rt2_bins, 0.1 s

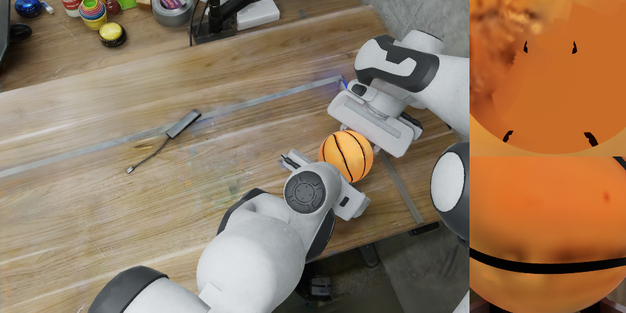R 490 -404 145, -35 54 -77, 84 54 0, 53. L 434 -316 142, 31 -48 -82, -84 -54 0, 54. Camera 148 8 1014, 42 -14 -90, -31 -95 0

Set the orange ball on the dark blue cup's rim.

0 129 126 128 128 128 128 76 127 130 128 128 128 128 73
